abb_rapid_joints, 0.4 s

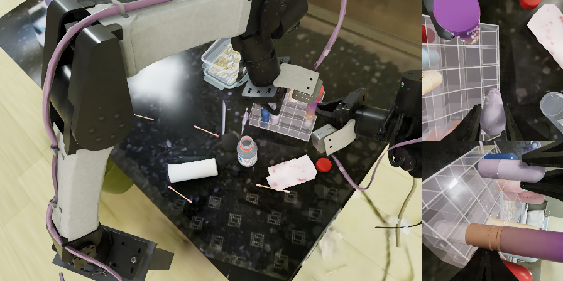R joints 18 117 48 37 -42 -110, 394 -63 67, 39 84 -39, 19 34 92, 0. L joints -32 130 111 -66 18 64, 367 21 92, -8 -31 -95, -99 13 4, 19. Camera 52 -1 554, 39 26 -88, 28 -95 -15
T_ROB_R: MoveAbsJ [18.2,116.7,47.7,37.5,-42.4,-110.4], vmax, fine, tool0;
T_ROB_R: g_MoveTo 0.0;
T_ROB_L: MoveAbsJ [-31.9,129.8,111.4,-65.8,17.7,64.1], vmax, fine, tool0;
T_ROB_L: g_MoveTo 19.3;

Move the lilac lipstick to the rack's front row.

T_ROB_R: MoveAbsJ [18.0,117.6,46.8,33.8,-40.1,-109.6], vmax, fine, tool0;
T_ROB_L: MoveAbsJ [-32.1,130.3,109.1,-62.9,17.7,63.4], vmax, fine, tool0;
T_ROB_L: g_MoveTo 6.0;
